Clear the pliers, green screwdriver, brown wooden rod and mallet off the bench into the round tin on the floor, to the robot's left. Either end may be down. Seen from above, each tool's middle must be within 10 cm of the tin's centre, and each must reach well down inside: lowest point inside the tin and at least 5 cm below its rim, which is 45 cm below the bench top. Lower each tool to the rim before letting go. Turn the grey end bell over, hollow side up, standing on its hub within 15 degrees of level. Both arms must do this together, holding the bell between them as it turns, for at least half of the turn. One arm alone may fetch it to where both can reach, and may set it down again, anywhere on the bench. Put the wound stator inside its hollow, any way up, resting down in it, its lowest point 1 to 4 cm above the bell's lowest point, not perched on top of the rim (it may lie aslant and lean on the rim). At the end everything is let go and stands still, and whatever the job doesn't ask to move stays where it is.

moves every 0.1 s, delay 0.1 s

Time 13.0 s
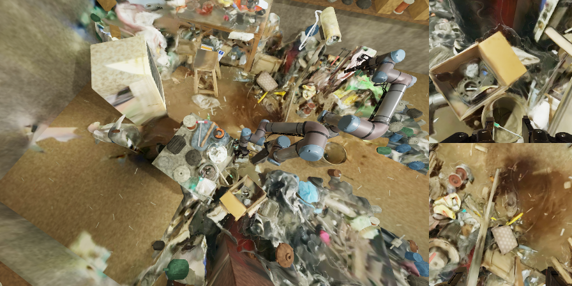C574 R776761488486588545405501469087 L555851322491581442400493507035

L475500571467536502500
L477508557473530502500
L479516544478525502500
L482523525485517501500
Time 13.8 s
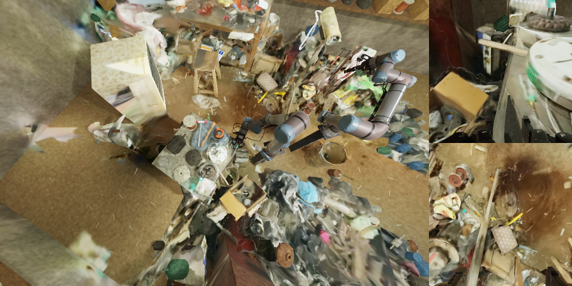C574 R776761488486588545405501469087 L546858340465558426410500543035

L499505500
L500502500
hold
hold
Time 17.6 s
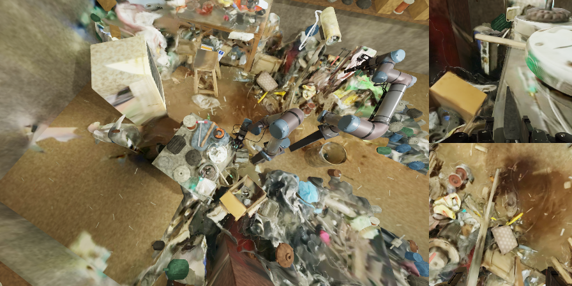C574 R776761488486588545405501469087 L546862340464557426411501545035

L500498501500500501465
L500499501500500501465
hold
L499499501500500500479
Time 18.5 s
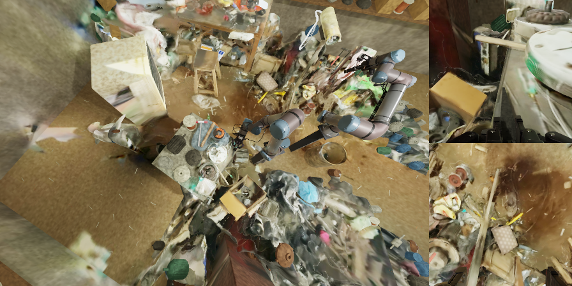C574 R776761488486588545405501469087 L546860340464557426411501545019

L518458474512488499490
L525469456521478499490
L530481443528471498490
L534492434533465498490
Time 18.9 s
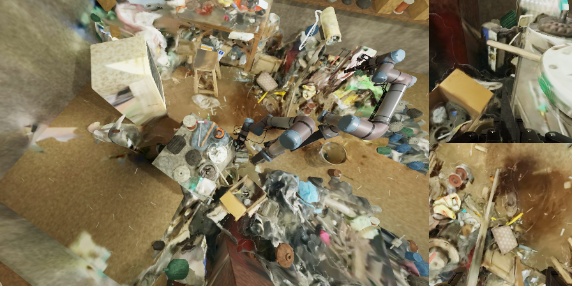C574 R776761488486588545405501469087 L551852332473566430406497534019

L535498429537462498490
L535506428538461499490
L532511429539460500490
L526529433539460503490
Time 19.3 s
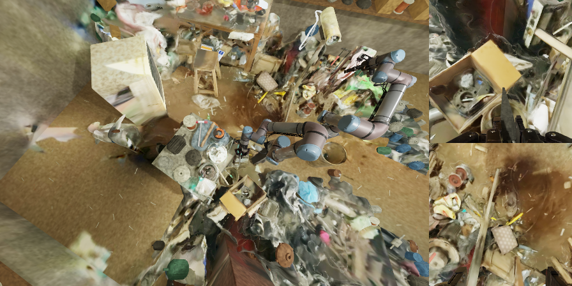C574 R776761488486588545405501469087 L560852315496585448400495500019

L520545436539460505490
L510568446537463509490
L501586454534465511490
L493600463529468514490
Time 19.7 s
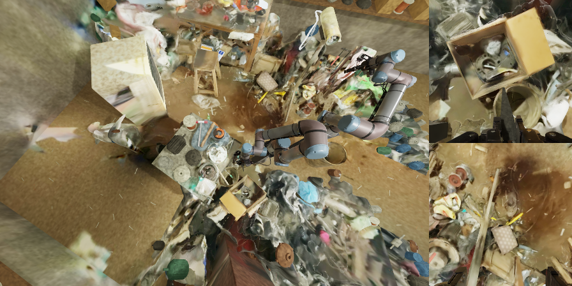C574 R776761488486588545405501469087 L564865301505597478406497466019

L488609471525471514490
L485614476523473515490
L484617479521474515490
L484618481521474515490
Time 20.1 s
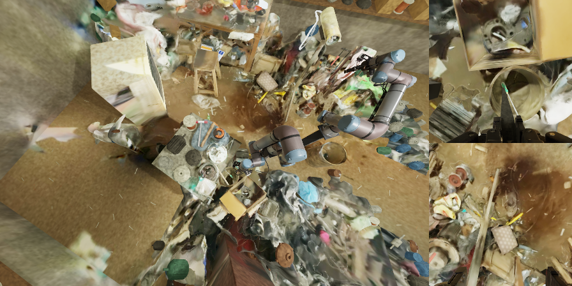C574 R776761488486588545405501469087 L561891294496600499417496444019

L484619481520475514490
L483618483518477513490
L483616484516480512490
L483612486513484509490
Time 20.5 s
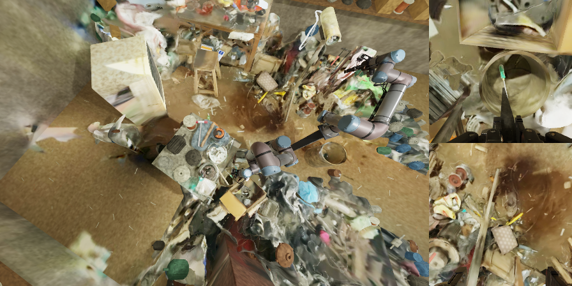C574 R776761488486588545405501469087 L556920289483598513431498428019

L483608488510488507490
L482604489507492505490
L481602490504495503490
L481600491502497502490
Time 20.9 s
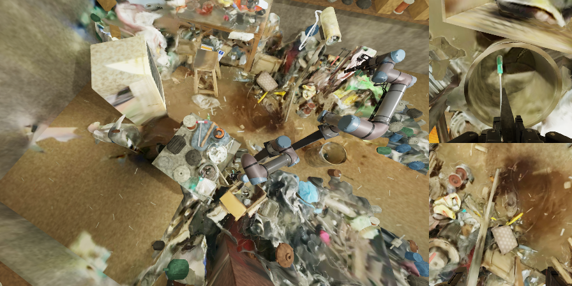C574 R776761488486588545405501469087 L552945286477595519438500422019

L480600491
L480598492
L480597492
L483584493
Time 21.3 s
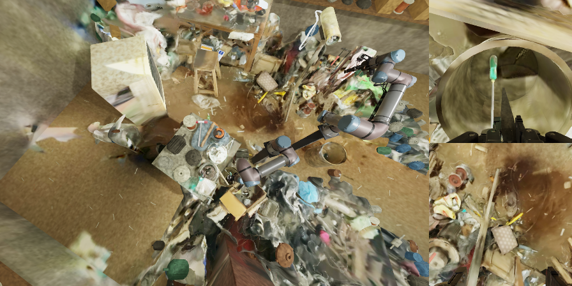C574 R776761488486588545405501469087 L547969284475595519439500421019

L485572495
L490550497500499500531
L494531498500499500531
L497517499500500500531
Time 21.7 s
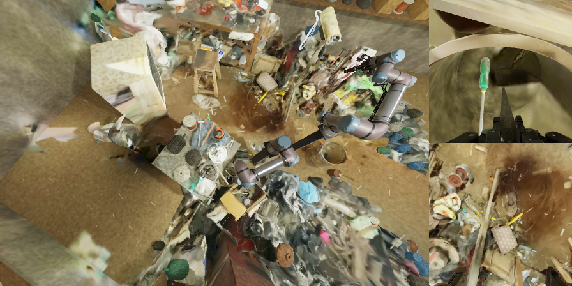C574 R776761488486588545405501469087 L544985283475595519439500421019

L498508499500500500531
L499504500500500500523
L499502500500500500508
hold
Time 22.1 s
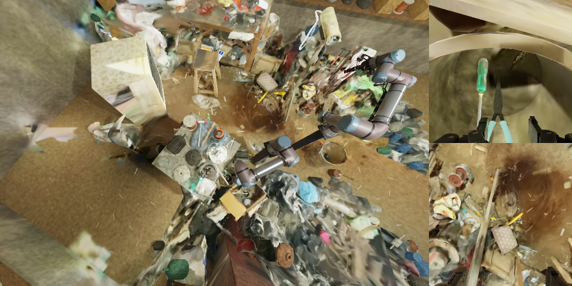C574 R776761488486588545405501469087 L543987283475595519439500421050

hold
hold
hold
hold
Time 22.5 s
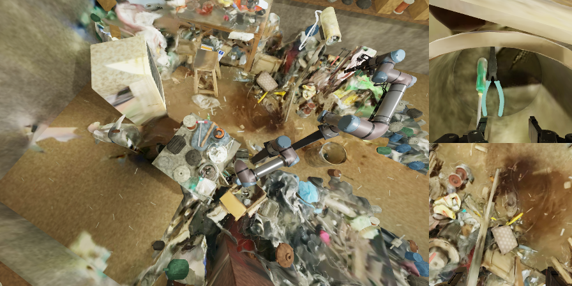C574 R776761488486588545405501469087 L543987283475595519439500421050

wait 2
L503485501
L506471503
L510444505500500499500
L512421506
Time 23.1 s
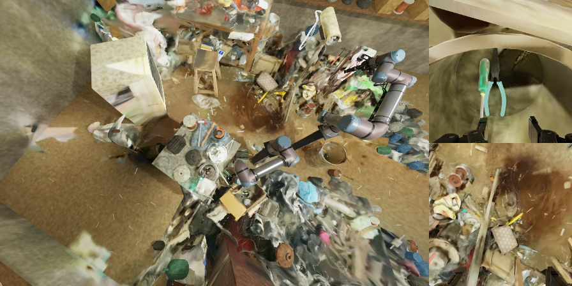C574 R776761488486588545405501469087 L544984284476595519439500421050

L516402507499500499500
L519390509499500498500
L521383509497501498490
L521379510497502497490
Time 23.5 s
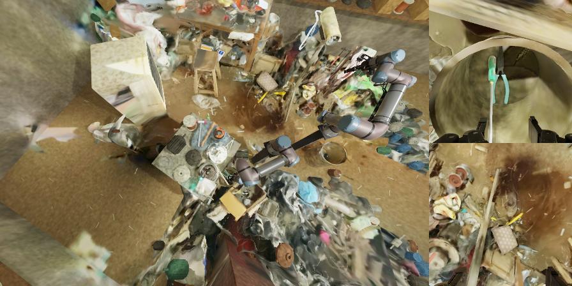C574 R776761488486588545405501469087 L548960285477596518439501421050

L521375511494506495490
L521371512492509494490
L520368513489513492500
L520366514487516491500
